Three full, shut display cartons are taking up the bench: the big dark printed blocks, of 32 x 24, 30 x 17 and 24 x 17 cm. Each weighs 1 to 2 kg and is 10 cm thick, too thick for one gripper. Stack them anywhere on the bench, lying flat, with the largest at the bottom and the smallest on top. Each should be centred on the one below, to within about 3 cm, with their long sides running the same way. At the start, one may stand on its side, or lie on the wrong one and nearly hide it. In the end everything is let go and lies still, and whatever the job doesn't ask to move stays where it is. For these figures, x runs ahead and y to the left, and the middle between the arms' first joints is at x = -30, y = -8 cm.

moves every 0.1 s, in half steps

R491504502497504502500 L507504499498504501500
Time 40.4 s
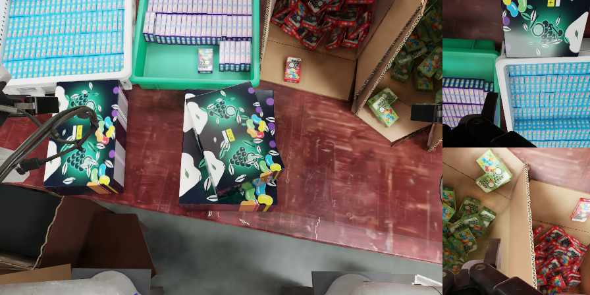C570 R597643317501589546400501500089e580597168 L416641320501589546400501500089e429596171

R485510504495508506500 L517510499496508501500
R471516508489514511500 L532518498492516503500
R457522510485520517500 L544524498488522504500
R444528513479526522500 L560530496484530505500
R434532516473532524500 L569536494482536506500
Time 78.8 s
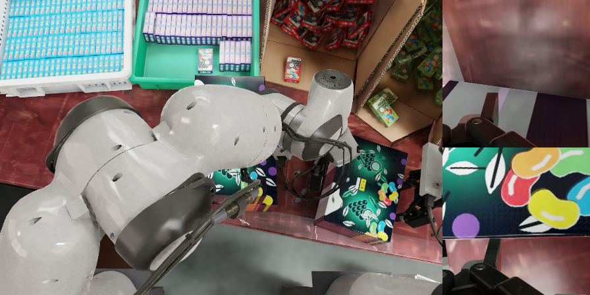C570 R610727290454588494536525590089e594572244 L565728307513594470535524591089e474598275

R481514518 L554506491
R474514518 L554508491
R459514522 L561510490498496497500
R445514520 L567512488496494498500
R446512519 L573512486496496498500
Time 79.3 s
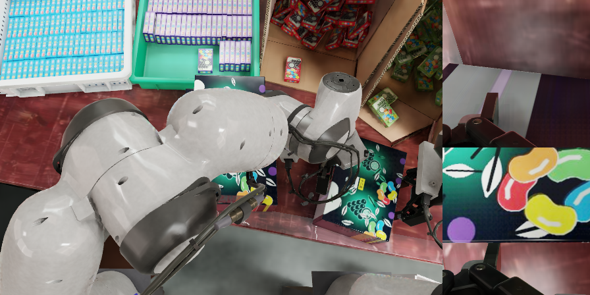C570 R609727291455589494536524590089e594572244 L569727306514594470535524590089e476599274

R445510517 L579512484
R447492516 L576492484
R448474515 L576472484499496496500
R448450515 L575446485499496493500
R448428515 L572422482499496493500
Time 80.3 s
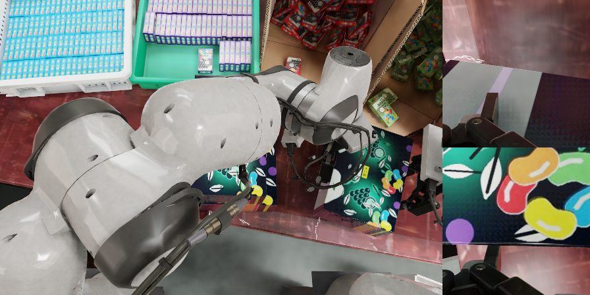C570 R606713295458590493535523591089e588570228 L566712309512595470533525591089e471593271

R398396516500490510500 L512390473498488491500
R393400515500488510500 L506394472497486490500
R384394520499486508500 L495388474495484491500
R376384526499484508500 L487380480496484488500
R393404522499488508500 L506400478496486488500
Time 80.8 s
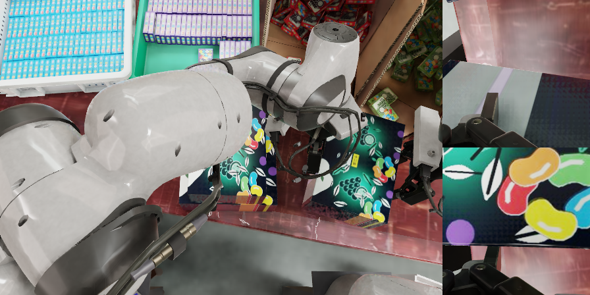C570 R594697299458591492531523592089e582571213 L554696312512595471529525592089e461583264

R393402525499486508500 L505398481497486487500
R390398525499486511500 L504396482497486487500
R379388531499486511500 L495388486497484487500
R394406527499488511500 L510406487497488487500
R389400530500488513500 L504400489500488487500
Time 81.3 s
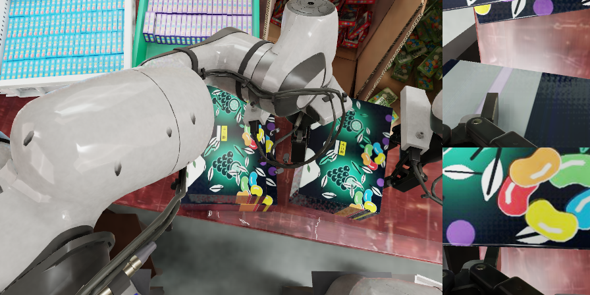C570 R584685302460591489526522594089e580573205 L543683313513595471523525594089e452577256

R382396531500488513500 L500398490499486486500
R372388534498488514500 L488392494499486486500
R387404530498490514500 L504410492499488486500
R378408532498488514500 L495412496500488487500
R372410534498488514500 L489416499500488487500
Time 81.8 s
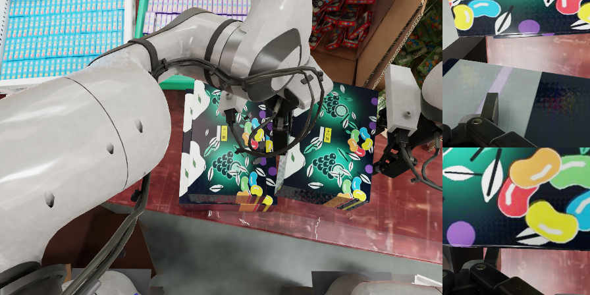C570 R573673306461591487521522595089e580574203 L532672315515595472518525595089e444573248

R360414538498488514500 L477424503499488488500
R378428532497490512500 L496436501499490486500
R375436531497490512500 L492442503499490486500
R387446527495490514500 L506450501500492487500
R375450534495490514500 L494456505500490487500
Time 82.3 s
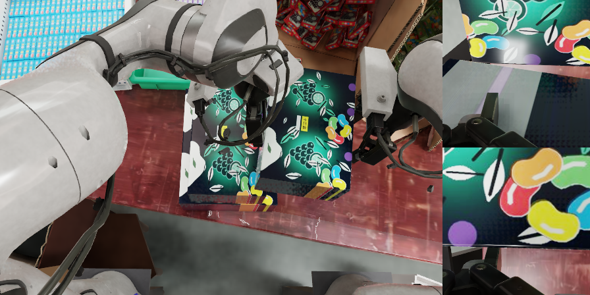C570 R561666310462592487517521596088e580574204 L519666317517595473514525596089e439571242

R363454538494488515500 L483458511500490487500
R364458537494488515500 L486462511500490487500
R357464541494488515500 L481464515500490487500
R352468544495488514500 L479466516501490489500
R360472541495490514500 L488468517501490489500
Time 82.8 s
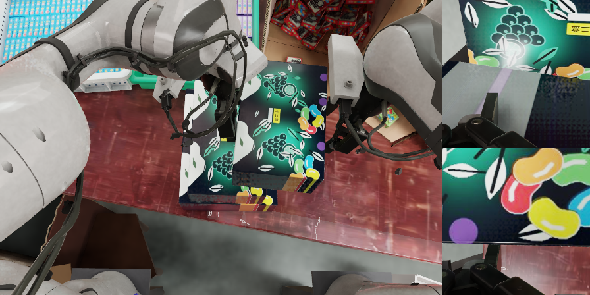C570 R548664314462591484513522597088e580572209 L506664319518594472510526596089e435570238

R354476543497490512500 L482472519503490488500
R348478545497490512500 L479474522504490489500
R354478543498490514500 L486476521504490489500
R348490542497490515500 L484486522504492492500
R345502542497490515500 L483498524504492492500
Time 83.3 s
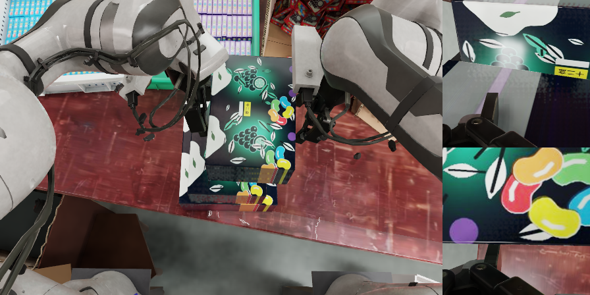C570 R535665319464591482509522597088e579570217 L492666322521594473506527596089e432570235

R359504537497492515500 L497498522505494494500
R369522534497492515500 L509516521505494494500
R381536532497494515500 L520532520508494494500
R397548527497496515500 L535542519508496494500
R406554523497496515500 L545550516507498492500
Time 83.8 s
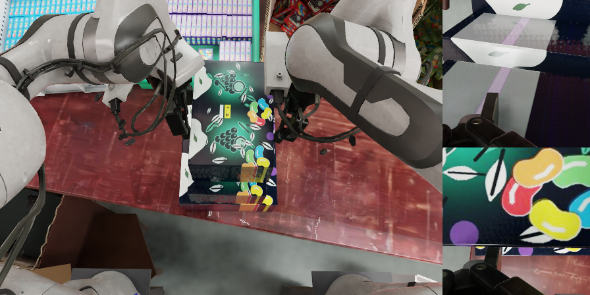C570 R526673322465591480506524597088e578570226 L484674324522594473503527596089e431570235

R416550520499496516500 L551546513505500494500
R422544517501498517500 L558540513505500494500
R435526518502498516500 L545526513502498493500
R449520517502498516500 L533520513502498493500
R472518517501498514500 L510518513502498493500
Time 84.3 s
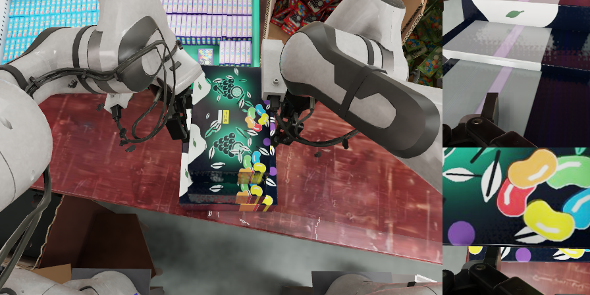C570 R526678322463591479506524597089e577570230 L483678324523594474503526597089e431570237

R492516516503498513500 L488516514502498493500
R512516516501496512500 L470516513
R531516514502496509500 L453512514
R529506511502496509500 L460498514
R522498508501496507500 L471484512
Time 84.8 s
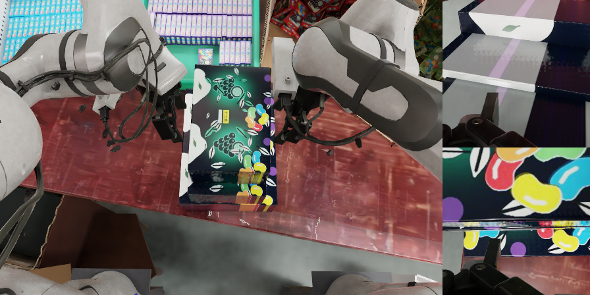C570 R529679324460590480506524597089e578570230 L478680325525593475503526597089e430570236

R514478502499494506500 L483464508
R510460497499494506500 L485448504
R513434497499494506500 L481426502
R519416498500494503500 L474408505
R526396498500494503500 L469390509
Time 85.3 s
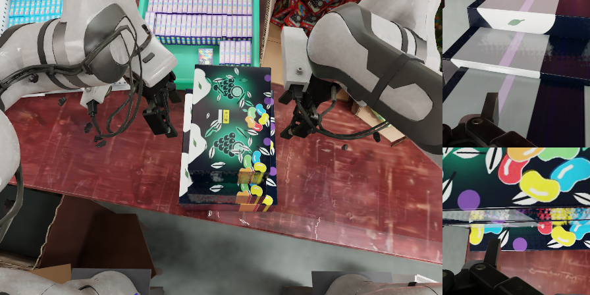C570 R531672324459589481506523597089e579570227 L476672325527593475504525597089e428569232

R529386498 L463380511
R530386499 L463380511501500507500
R530390499 L463384511499498508500
R526408500 L466400511499498508500
R522422503494496499500 L469414512497496510500
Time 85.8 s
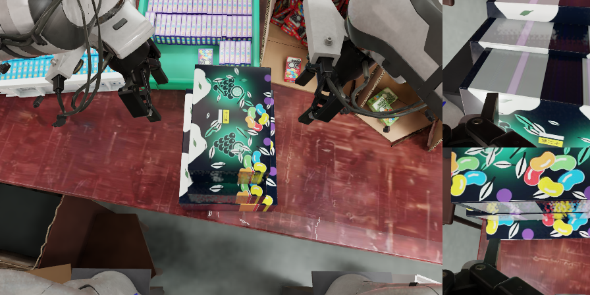C570 R536649323458589482505522598089e580570218 L471650325529593476506523597089e426570225

R515452503494496499500 L477444513497496510500
R509478505494496499500 L483468514497496510500
R505496506494496499500 L487488513497496510500
R504504505494496499500 L487496513497496510500
R504504505494496499500 L487496513497496510500
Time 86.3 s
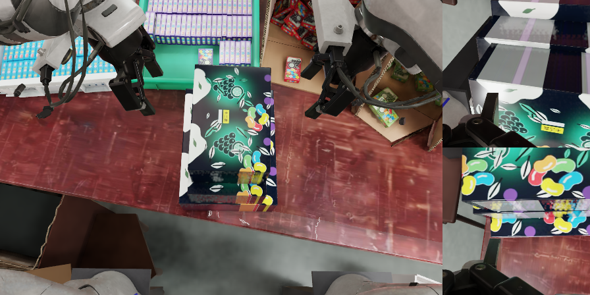C570 R538644323458589482504522598089e580570217 L470645325528593476506523597089e425570225

R502504506494498499500 L487496513497496510500
R502504509 L491496512497496510500
R500504510 L496498511498498507500
R499504508 L499500508
R498504504 L502502506
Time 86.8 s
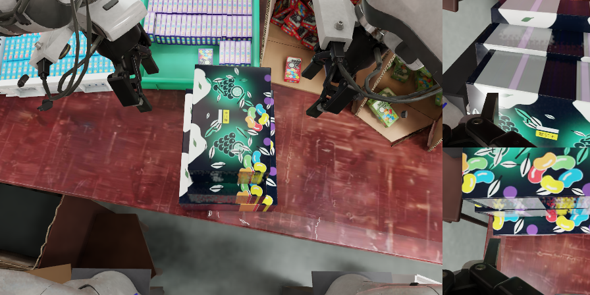C570 R538645324458589480504524597089e580570219 L468645326525594475503525597089e426570226

hold
hold
hold
L500498497
hold
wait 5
